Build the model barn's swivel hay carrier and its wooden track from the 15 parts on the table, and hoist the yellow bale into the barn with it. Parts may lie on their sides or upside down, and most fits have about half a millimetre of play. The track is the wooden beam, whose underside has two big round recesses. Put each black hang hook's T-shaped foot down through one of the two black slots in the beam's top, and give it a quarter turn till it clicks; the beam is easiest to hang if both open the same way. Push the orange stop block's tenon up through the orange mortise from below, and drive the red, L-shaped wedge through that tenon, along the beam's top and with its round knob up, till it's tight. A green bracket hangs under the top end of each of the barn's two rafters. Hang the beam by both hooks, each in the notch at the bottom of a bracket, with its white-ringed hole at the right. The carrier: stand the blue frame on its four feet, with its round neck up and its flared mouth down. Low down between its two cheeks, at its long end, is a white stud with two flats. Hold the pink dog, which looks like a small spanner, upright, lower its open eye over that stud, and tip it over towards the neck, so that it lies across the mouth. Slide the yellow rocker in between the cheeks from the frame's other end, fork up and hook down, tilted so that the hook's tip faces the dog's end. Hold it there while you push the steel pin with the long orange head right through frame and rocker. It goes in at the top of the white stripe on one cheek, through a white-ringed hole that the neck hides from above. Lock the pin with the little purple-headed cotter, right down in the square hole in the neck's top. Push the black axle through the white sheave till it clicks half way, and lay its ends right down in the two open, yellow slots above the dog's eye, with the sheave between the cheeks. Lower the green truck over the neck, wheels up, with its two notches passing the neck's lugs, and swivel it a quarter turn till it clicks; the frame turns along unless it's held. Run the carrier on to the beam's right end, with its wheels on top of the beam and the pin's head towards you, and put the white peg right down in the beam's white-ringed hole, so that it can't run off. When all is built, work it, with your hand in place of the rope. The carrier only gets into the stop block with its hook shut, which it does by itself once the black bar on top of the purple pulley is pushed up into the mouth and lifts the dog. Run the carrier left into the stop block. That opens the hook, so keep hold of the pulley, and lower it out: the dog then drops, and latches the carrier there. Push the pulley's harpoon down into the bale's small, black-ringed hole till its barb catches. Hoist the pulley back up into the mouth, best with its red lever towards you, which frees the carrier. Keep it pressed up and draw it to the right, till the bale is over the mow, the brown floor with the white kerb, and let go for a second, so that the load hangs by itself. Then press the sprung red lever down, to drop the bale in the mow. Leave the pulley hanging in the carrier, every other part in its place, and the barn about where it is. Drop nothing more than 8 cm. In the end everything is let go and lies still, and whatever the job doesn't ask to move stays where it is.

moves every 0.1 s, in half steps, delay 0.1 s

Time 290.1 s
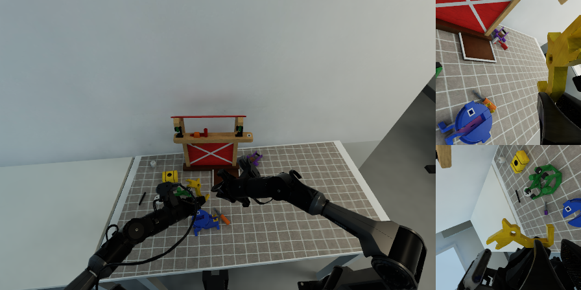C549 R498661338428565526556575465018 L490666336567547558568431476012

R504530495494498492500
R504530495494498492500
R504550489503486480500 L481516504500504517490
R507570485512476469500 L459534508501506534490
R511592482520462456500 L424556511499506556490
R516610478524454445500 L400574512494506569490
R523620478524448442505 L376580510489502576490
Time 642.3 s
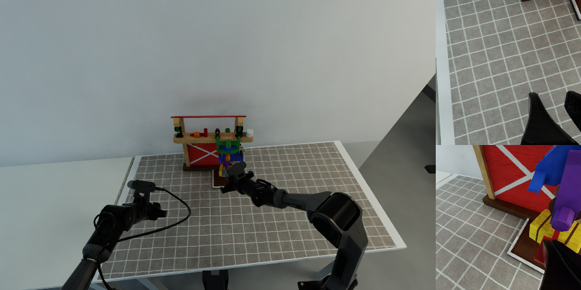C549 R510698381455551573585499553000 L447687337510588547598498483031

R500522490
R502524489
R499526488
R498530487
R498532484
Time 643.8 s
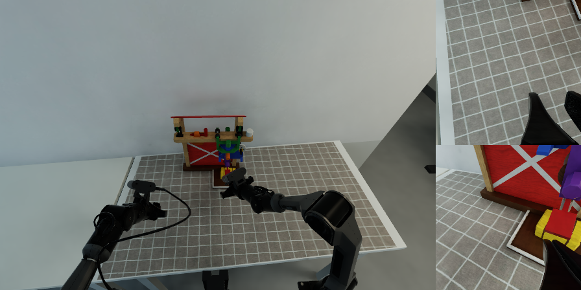C549 R511704379456550574586499552000 L447687337510588547598498483031

R500490500
R500482503
R499472506
R500466507
R502464509
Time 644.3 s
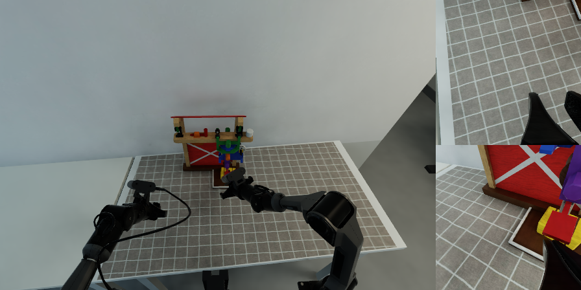C549 R510703378456553572585498553000 L447687337510588547598498483031

R500464510504502505500
R501460512504502505500
R500472500
R501482492
R499488486
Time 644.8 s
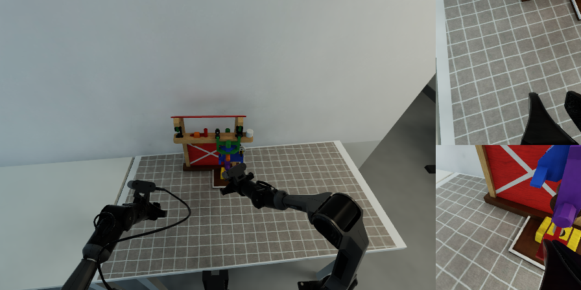C549 R510698379455551573585499553000 L447687337510588547598498483031

R499494486
R499496481
R501494477
R500496480
R499498486
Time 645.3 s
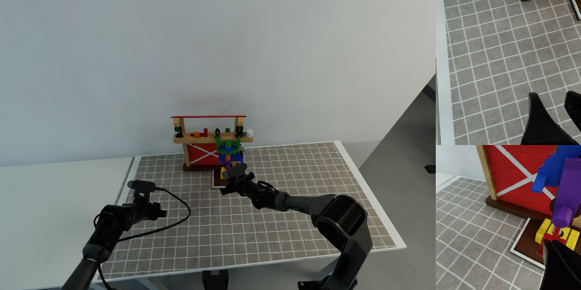C549 R510695378455550574585499552000 L447687337510588547598498483031

R500502490
R500504490
R500504490
R501504492
R501504492
R500504493
R500504493
R501504492
R501504492
R500504493
R500504493
R501504492
R501504492
R500504493
R500504493
R500504493
R500504493
R500504493
R500504493
R501502494
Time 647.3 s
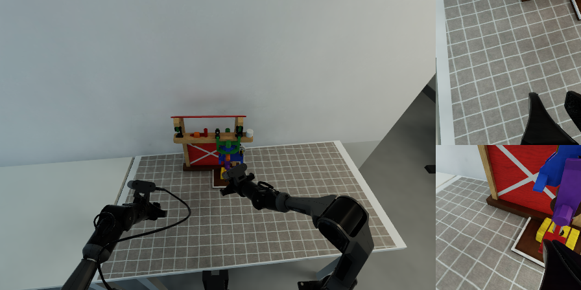C549 R510695377456551574585499552000 L447687337510588547598498483031

hold
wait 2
R501492482499500498514
R501486467500500500512
R500486470500500500508
R501488472500500500511
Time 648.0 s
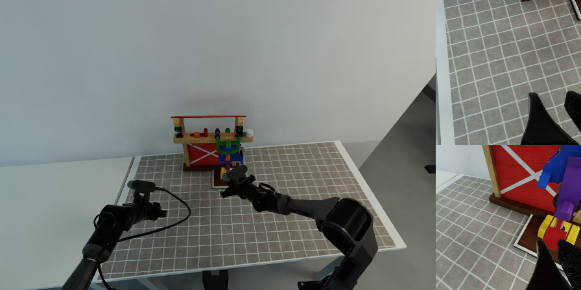C549 R510694373455551573585499552013 L447687337510588547598498483031

R503488478502500499511
R503488478502500499506
R503490480
R502492489
R502492489501502502507
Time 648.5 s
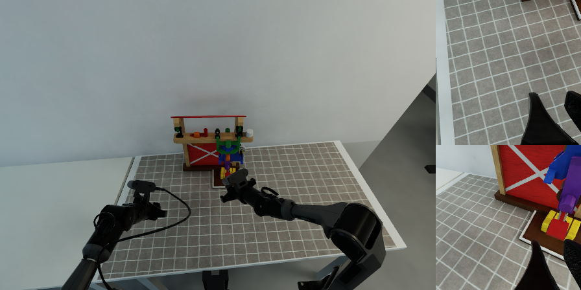C549 R511692368455552573585499553023 L447687337510588547598498483031

R503492490503502500507
R503490488
R502490489
R501492494
R503494500
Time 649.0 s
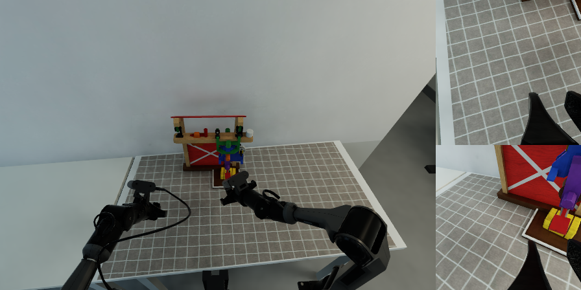C549 R511691365455552573585499553030 L447687337510588547598498483031

R502496503
R502496503
R504496505
R502496503
R502496503
R502496506
R502496506
R501496504
R501496504
R502496506
R502496506
R502496506
R501496504
R502496506
R501496504
R502496503
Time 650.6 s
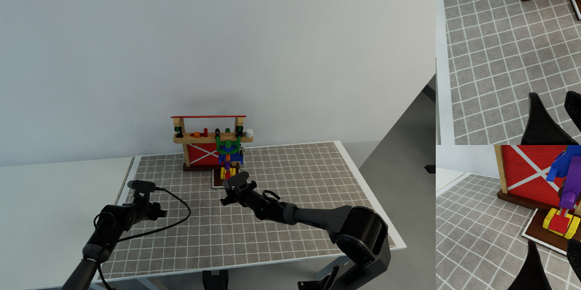C549 R511690365455551573585499553030 L447687337510588547598498483031

R502496503
R501496504
R501498504
R502498503
R502496503
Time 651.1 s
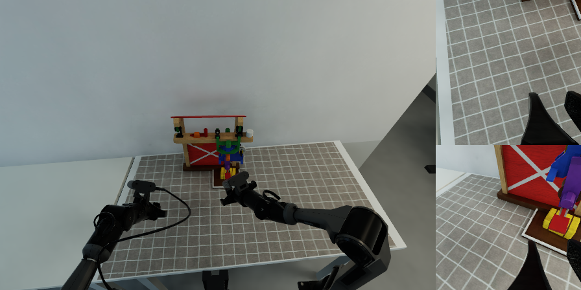C549 R511690365455551573585499553030 L447687337510588547598498483031

R501498504
R501498504
R502498503
R502496503
R501498504
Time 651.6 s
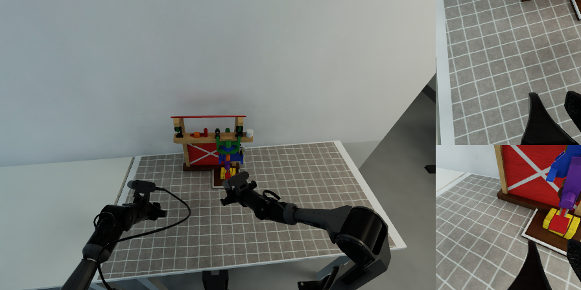C549 R511690365455551573585499553030 L447687337510588547598498483031

R501498504
R502498503
R502498503
R501498504
R502498503
R502498503
R501498504
R501498504
R502498503
R502498503
R501498504
R501498504
R502498503
R502496503
R502498503
R501498504
R501498504
done
